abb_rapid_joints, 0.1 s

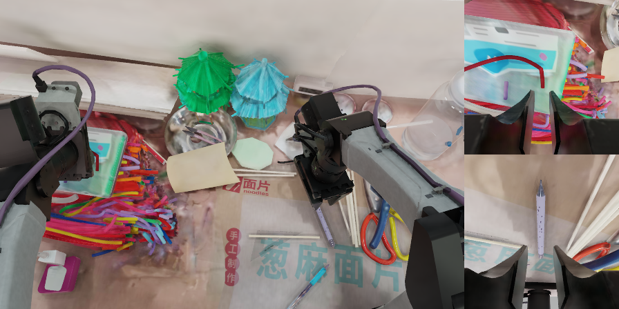R joints 4 100 66 -56 0 -1, 268 -211 53, 1 1 -100, 9 -100 -1, 30. L joints 3 90 75 -34 10 12, 408 226 176, 65 -14 -74, -22 -98 -1, 17. Camera 86 17 798, 40 -8 -91, -20 -98 0
T_ROB_R: MoveAbsJ [4.2,99.7,66.0,-55.7,-0.2,-1.1], vmax, fine, tool0;
T_ROB_R: g_MoveTo 30.4;
T_ROB_L: MoveAbsJ [2.6,90.3,75.5,-34.1,9.9,11.7], vmax, fine, tool0;
T_ROB_L: g_MoveTo 17.3;

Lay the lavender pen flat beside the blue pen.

T_ROB_R: MoveAbsJ [4.2,99.8,64.4,-54.1,-0.2,-1.2], vmax, fine, tool0;
T_ROB_R: g_MoveTo 29.5;
T_ROB_L: MoveAbsJ [2.6,90.5,75.1,-34.3,9.6,11.8], vmax, fine, tool0;
T_ROB_L: g_MoveTo 17.6;
